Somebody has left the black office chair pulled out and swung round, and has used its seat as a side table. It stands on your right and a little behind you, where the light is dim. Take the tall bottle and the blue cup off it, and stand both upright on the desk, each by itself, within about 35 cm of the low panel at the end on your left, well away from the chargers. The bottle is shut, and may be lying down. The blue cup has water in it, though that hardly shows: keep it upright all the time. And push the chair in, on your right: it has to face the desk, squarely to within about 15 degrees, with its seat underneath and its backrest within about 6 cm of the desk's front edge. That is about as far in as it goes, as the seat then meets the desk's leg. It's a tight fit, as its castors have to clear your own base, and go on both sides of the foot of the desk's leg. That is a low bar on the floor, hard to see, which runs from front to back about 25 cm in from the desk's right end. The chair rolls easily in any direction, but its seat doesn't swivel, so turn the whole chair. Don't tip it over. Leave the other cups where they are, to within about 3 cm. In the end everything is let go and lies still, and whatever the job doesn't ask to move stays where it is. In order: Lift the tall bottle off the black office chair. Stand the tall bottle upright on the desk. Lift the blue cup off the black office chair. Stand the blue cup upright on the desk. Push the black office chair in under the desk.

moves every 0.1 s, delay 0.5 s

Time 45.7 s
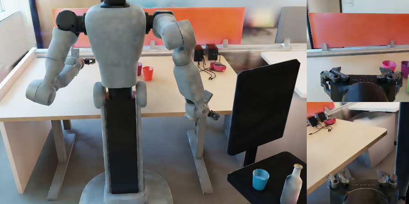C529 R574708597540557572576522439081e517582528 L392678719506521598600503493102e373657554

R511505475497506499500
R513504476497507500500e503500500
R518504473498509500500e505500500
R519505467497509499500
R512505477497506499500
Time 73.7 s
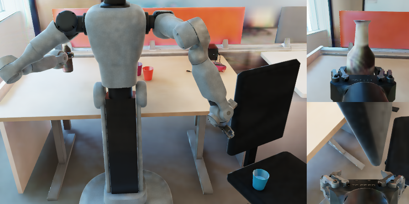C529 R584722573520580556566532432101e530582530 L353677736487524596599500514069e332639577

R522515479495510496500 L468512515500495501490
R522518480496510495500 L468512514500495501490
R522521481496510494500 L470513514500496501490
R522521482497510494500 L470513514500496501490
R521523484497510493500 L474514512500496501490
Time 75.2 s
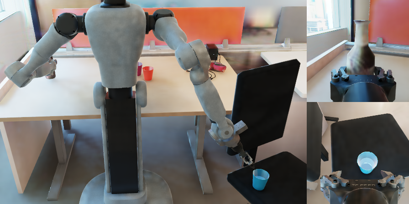C529 R614745544556581520528504404101e532604531 L317696751468524592594500533069e336651592

R505506497499502498500 L499506501
R504505497 L499505501
R502503499e510500503 L499503501
Re511497503 L499503500
L499503500
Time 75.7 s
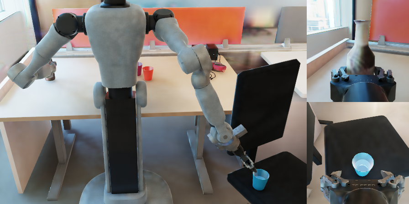C529 R617749542560579516524501403101e535608532 L315700752468524591594500533069e338654593

L499503499
L499503499
L499503499
L499503499
L499502499
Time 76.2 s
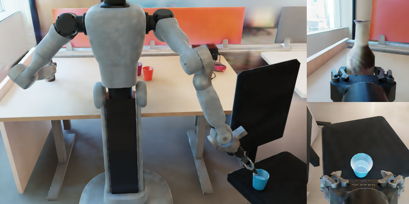C529 R618750542561578515523500403101e537609533 L315701752467523592594500533069e338654594

L499502499
L500502499
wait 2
R504508501500501499500 L499501500500500501534
R508517501500502498500 L499501500500500501534
R513526503 L500501500500500500530
R517531503501502499500 L501499500501500500512
R515526502500502498500
R516526501 L503498492
R519527502 L505497483
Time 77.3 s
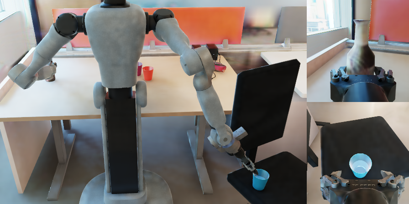C529 R620753542562577514521500402101e538613534 L315701752468523592594501533090e338654593

R515517502 L504497487
R508509501 L505495486
R504507499 L505494482
R504507501 L506496480
R503506502 L505494485
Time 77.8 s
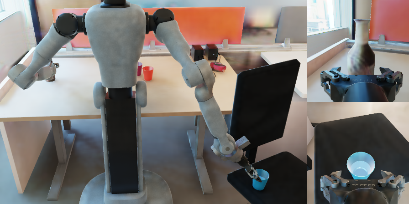C529 R629766543564576513520500402101e540627540 L316701749467523592594501533102e338653591

R502505501 L504495488
R500503501 L503496491
R500502502 L503497492
R499501501 L502496493
R499501501 L502497493
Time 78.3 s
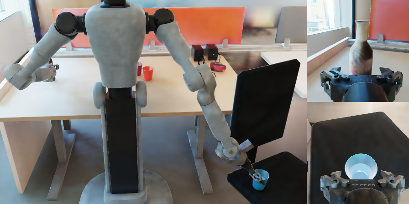C529 R632769544564575513519500402101e542634544 L319700740467523592594501533102e338650583

R499501502 L502497493
R499501502 L502497493
R499501501500501501460 L501498496
R500501500500501500460
R501500501501500500460
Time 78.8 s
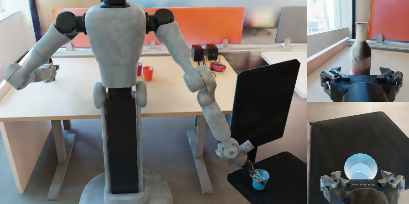C529 R632770543564576513519500402101e543634545 L320699736468523592594501533102e338648579

R500500500500500500460
R500500499500500500460
R500500500500500500460
hold
hold
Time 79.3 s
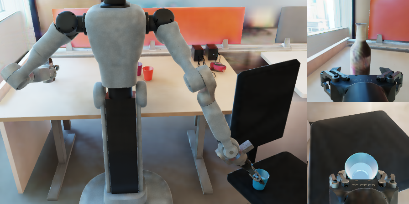C529 R632770544564576513519500402075e543634545 L321698735468523592594501533102e338647578

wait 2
R500496500
R500493500
R497486501500499500490
R494480502500497500490
R485476506501494500490
R478474509500491500490
R481482507500494500490
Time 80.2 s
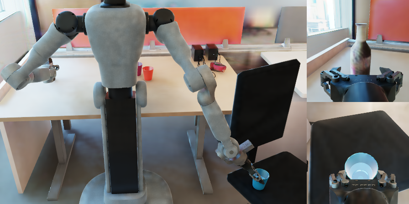C529 R632769544564576513519500402075e542632543 L320698735468523592594501533102e338647578

R479486509501493500490 L503499499
R472486512501489500490 L506499499
R467484511500488500490 L508499498500501499500
R480490505500494500490 L506500498
R480491508500493501490 L510500497499502500500
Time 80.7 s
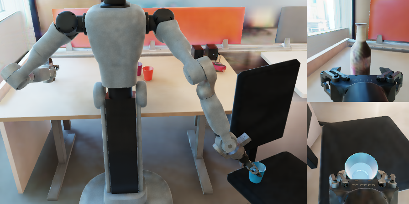C529 R625759546562576518528500404075e541621538 L320698735468523592594501533102e338647577

R474487512500489500490 L515498496499503500500
R467485512500488500490 L519498495500503500500
R476490507500493501490 L514498497
R476490509500492501490 L518498495500503500500
R472487512500489500490 L525498493500504500500
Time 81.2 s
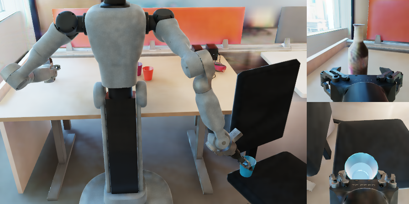C529 R613753551559576529544500410075e538612534 L324697734469523592595501532102e338647576

R467486512500488500490 L530497492500505499500
R477490508500492500490 L521497495500503499500
R479489511501492501490e488489496 L523497494500503500500
R476485516501489500490e486486495 L529496492500505500500
R474483517500489500490 L535497490499506499500
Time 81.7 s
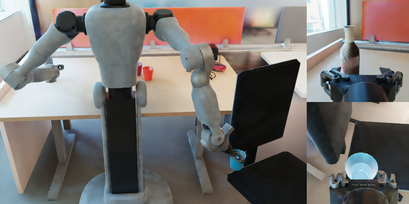C529 R599746556552576539560500420075e536604532 L333696731474523594596502527102e338645574

R485489511500493500490 L522497494500503499500e504501494
R485489516501493500490 L522497494500503500500e505502494
R481486523500489500490e493486498 L527498492500504500500
R478483527500487500490e491483498 L534496491500505499500
R489487517501493499490 L522498494499503499500
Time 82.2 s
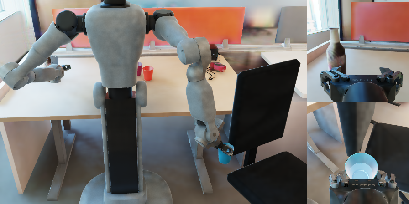C529 R585740562544576548574500433075e533597530 L346694728481523596598501519102e338644571

R491488518501493500490 L521497494500504500500
R487486525500490500490 L526497492500505500500
R485483531500488500490e499485501 L532498490499506499500
R489488523501492500490e494491499 L523497494500504500500
R491487522501493499490 L523498494500505500500
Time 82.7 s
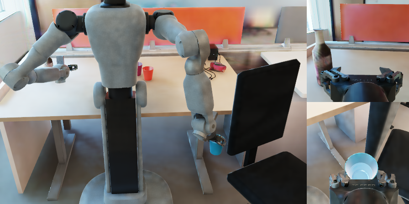C529 R576734571535576555584500446075e531590530 L359692725487523597599500513102e339643568

R487485526500490500490 L528498492500506500500
R485482532501488500490 L532497491500507500500
R490487523501491500490e497492501 L523498494500505499500
R489488522500492500490e495493500 L523499493500506499500
R488486526500490500490 L528499492500508500500
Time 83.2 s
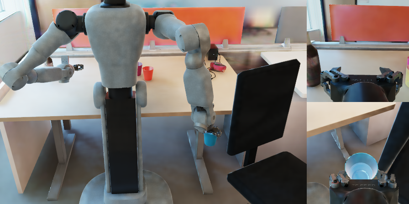C529 R569729582526576559592500460075e532584531 L371690722495522597600501505102e339642567

R485482533501488500490 L532498490499508500500
R490487523501491500490 L522498493499506500500e502501498
R489488522501492500490e496494500 L523499493500506500500e502501498
R486486526500489500490e495494500 L526499493500507500500
R485482533501489500490 L532499491500509499500
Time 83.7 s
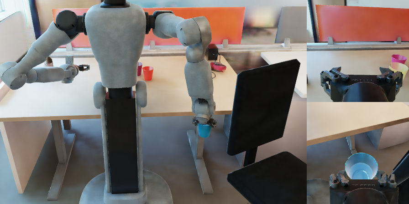C529 R562722594514576563597500477075e532579532 L385689718506522597600500493102e339641567

R490487523501492500490 L522497495500506500500
R489487523501491500490 L522498494500506500500
R486486526500489500490e497496500 L528497493500508500500
R483483532501488500490e492500498 L532498491500508500500
R490486524501492499490 L522498494500505500500e502504502
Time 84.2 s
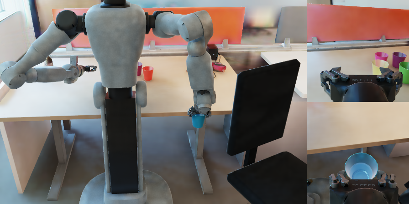C529 R555715607503576565600500495075e534575533 L399688715519522596598500481102e338640567

R490487524501492499490 L522499494500506499500
R487486527500490500490e496505498 L527498493500508499500
R484483533501488500490e495509496 L531498491500508500500
R491487526502492500490 L522498494500506500500
R491488526501492500490 L523498494500506500500
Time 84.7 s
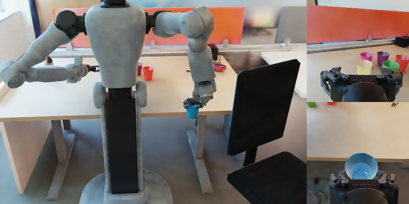C529 R548709618492576565599500512075e534573533 L411687711529522593595500470102e337641569

R488488528500490500490e499516497 L527498493500507500500
R484483535501489500490e496523494 L532497491500509499500
R492487527502493499490 L522498494500506500500
R490488526502492500490 L521499494500505500500
R487489528501491500490e508526499 L528498492500507500500
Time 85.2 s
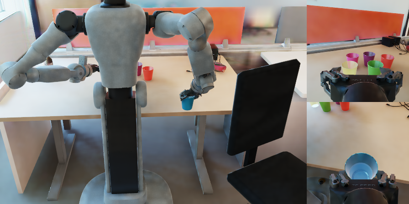C529 R542704629482577561596500528075e535576533 L424686708540522589591500459102e337643572

R484486535501489500490e508534499 L532497491500509499500
R490488528502493500490 L522497495500506499500
R490489527502492500490 L521499495500505500500e507510503
R486491528500491500490e520530507 L527499492500507500500e508512505
R482488535501489500490e525536511 L531498491500508500500
